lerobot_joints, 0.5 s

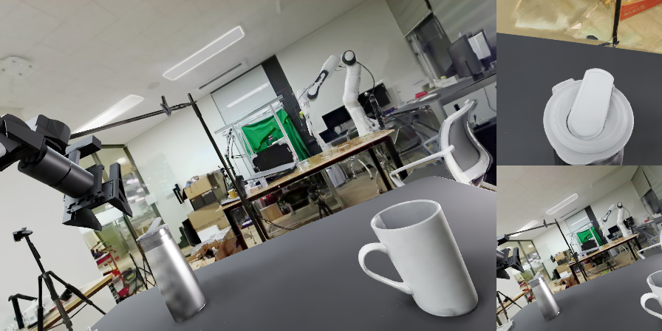R joints 16 118 137 -56 -3 0, 502 151 302, 76 27 -59, 31 -95 -4, 74. Camera 105 -343 274, 94 35 0, 32 -84 -45
{"j1.pos": 15.7, "j2.pos": 117.8, "j3.pos": 137.0, "j4.pos": -55.6, "j5.pos": -3.3, "j6.pos": 0.0, "grip.pos": 100}

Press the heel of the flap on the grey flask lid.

{"done": true}
